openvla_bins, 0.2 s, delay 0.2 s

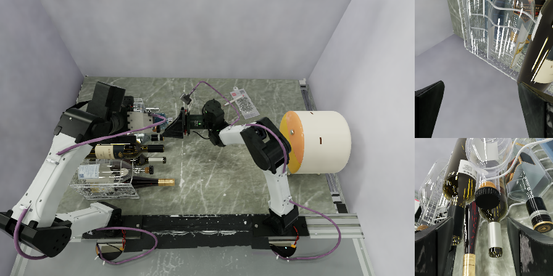R -156 -26 927, -100 0 -6, -6 -25 97, 61. L -302 -63 772, -6 -17 98, 1 99 17, 87. Camera 931, 4 -52 -85

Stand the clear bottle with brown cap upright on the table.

113 128 128 128 128 128 180 128 128 128 128 128 128 255
